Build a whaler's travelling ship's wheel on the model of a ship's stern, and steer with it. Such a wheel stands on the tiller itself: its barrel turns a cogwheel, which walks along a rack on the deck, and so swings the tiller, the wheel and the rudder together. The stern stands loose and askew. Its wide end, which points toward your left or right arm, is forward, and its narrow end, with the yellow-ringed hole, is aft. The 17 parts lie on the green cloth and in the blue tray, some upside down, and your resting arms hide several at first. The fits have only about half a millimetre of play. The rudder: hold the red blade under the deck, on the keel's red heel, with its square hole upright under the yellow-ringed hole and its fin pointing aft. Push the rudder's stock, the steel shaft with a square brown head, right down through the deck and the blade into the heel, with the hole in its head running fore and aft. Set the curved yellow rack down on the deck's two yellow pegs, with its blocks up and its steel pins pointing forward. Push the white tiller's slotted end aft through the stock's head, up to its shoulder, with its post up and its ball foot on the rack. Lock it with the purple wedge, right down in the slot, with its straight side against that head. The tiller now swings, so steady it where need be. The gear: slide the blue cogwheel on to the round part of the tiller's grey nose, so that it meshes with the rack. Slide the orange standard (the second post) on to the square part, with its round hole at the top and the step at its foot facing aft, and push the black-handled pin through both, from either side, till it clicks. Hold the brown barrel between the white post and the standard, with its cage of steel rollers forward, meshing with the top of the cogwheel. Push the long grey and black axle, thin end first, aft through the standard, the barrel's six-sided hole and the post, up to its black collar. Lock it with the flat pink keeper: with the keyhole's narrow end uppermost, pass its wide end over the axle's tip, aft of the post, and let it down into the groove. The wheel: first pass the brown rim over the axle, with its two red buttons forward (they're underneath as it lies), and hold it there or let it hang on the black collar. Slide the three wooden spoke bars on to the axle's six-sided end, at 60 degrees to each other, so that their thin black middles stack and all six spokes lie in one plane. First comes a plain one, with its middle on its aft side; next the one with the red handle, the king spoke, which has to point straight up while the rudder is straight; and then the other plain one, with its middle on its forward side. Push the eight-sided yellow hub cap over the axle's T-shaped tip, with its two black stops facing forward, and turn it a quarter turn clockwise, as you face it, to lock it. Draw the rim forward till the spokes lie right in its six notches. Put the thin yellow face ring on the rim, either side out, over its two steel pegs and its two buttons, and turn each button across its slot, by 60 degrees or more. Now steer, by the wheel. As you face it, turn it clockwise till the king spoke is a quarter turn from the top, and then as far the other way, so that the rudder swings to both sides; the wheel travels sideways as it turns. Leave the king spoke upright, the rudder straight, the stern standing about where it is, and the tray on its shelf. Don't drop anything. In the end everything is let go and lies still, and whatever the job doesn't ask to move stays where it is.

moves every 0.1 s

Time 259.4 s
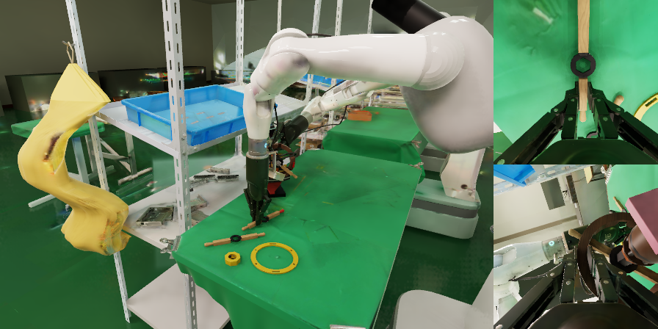C521 R522578503443519420530595501016e621531569 L509633466501600499564499423012e525498427

L508476504504497498490
L518481507508496496490
L526487509510495494490
L530491513511494493490
L528494512509495493490
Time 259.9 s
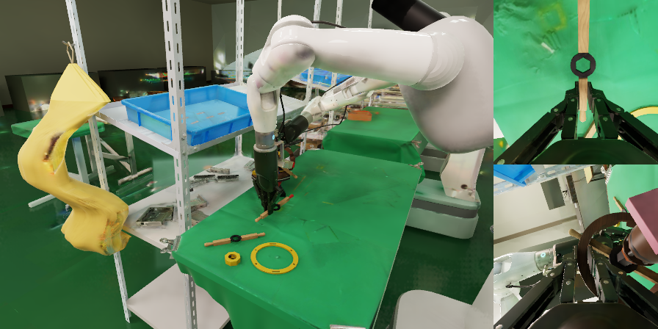C521 R522578503443519420530595501016e621531569 L521625470510599513569503428012e524494415

L527495513510495491490
L531496515512494489490
L523498509508495492490
L522497511509495491490
L527496518512495489490e506525472
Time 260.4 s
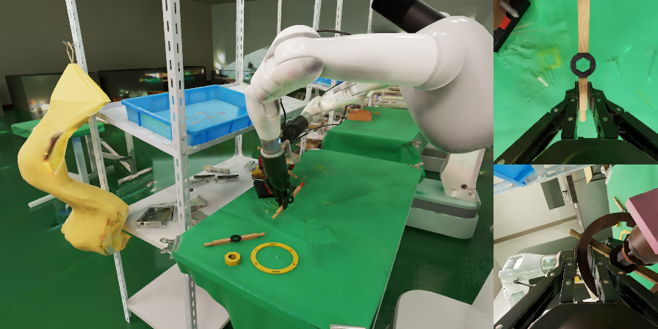C521 R522578503443519420530595501016e621531569 L533624476522593529574503433012e525499404

L518498510508495492490
L517496512509495493490
L523493519513495490490
L526493517515494488490
L521492514515493488490
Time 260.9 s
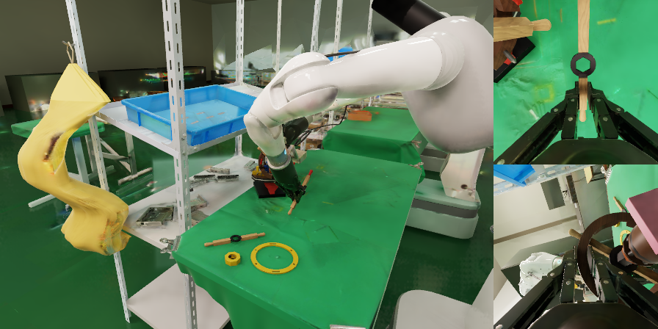C521 R522578503443519420530595501016e621531569 L546621484535580549580503439012e529511392

L514494508515493489490
L509495504516494489490
L504495502517494491490
L501493503517493492490
L496491503517492494490
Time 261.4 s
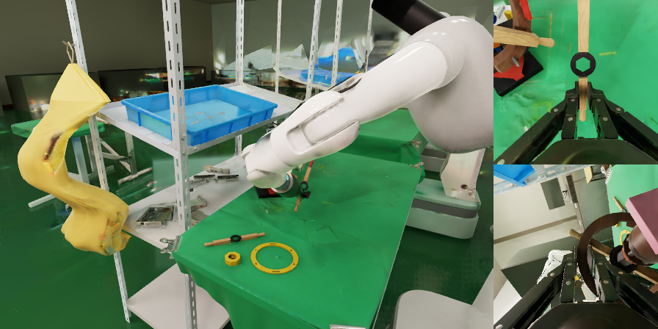C521 R522578503443519420530595501016e621531569 L549618487539553575586508450011e539529383

L493489504517491496490
L490487502517489498490
L487486500516487500490
L484486499514486500490
L482485498514486500490
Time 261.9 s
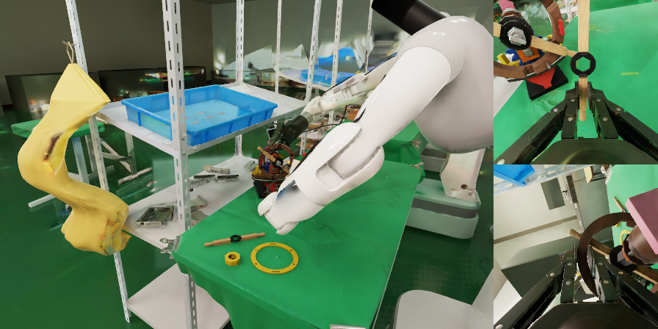C521 R522578503443519420530595501016e621531569 L543611488522528593594519472011e550542379

L480484498514485500490
L481483499513485499490
L480483501513484498490
L479483502513484498490
L482486504511486498490
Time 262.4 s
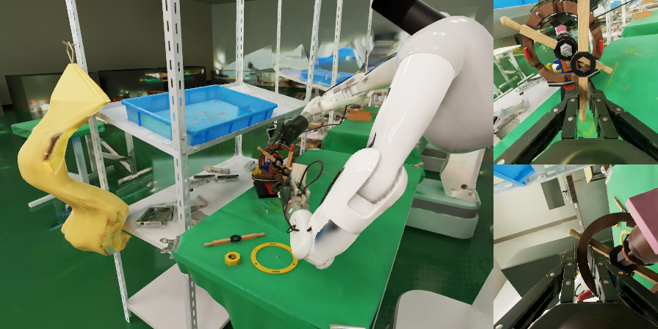C521 R522578503443519420530595501016e621531569 L533603488496506600598520503011e561553378

L484488506509488498490
L490493507506493498490
L495497508502497499490
L496498507
L496499506501499501490e504503501
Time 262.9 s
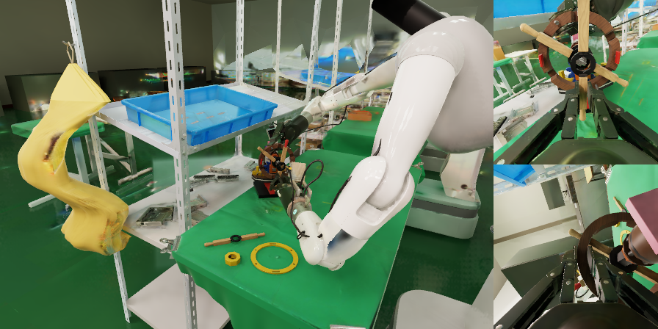C521 R522578503443519420530595501016e621531569 L529600492487499599598517513012e566557380

L496500505e505505503
L499499506501499500490
L499500502
hold
hold
